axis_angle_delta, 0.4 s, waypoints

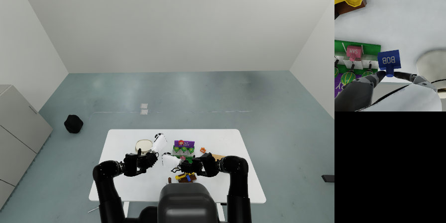R 436 33 85, 48 3 -87, -6 100 0, 13, tips -25 138 199, -32 170 214, -39 127 163, -60 130 156, -81 134 150. L 546 99 164, 61 20 -77, 49 -85 17, 23, tips 29 116 189, 30 175 200, 37 127 148, 58 132 141, 79 136 135. Camera -72 22 1126, 69 1 -73, -2 -100 -3

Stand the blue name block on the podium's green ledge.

right position: 0.9 -5.8 3.0; rotation: 0.03 -0.04 -1.00 8.1; gripper: 0.0; thumb: 0.0 0.0 0.0
left position: 0.0 0.0 0.0; rotation: 0.32 -0.15 0.93 0.1; gripper: 2.7; thumb: 0.0 0.1 0.0; index: 0.0 0.0 0.0
